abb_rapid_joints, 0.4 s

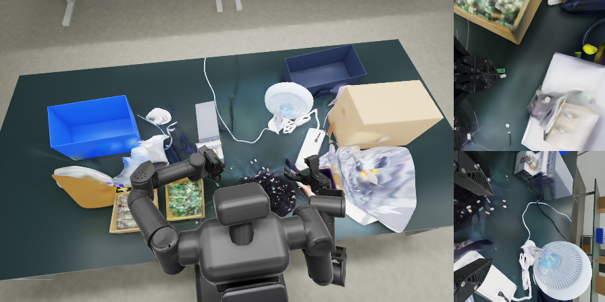R joints 26 -12 -30 -156 -3 72 43, 369 -315 216, 77 25 -59, 30 -95 -2, 108. L joints 110 148 82 -95 162 -2 71, 392 66 33, -7 -4 -100, 45 -89 0, 2. Camera -107 40 1351, 45 -3 -89, -11 -99 -2
T_ROB_R: MoveAbsJ [25.8,-12.2,-30.4,-156.3,-3.3,72.3,42.8], vmax, fine, tool0;
T_ROB_R: g_MoveTo 108.0;
T_ROB_L: MoveAbsJ [110.1,148.3,81.6,-94.6,162.1,-2.3,71.2], vmax, fine, tool0;
T_ROB_L: g_MoveTo 1.7;

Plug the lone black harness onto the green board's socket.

T_ROB_L: MoveAbsJ [110.5,146.8,81.4,-97.4,161.7,-3.6,71.3], vmax, fine, tool0;
T_ROB_L: g_MoveTo 0.0;
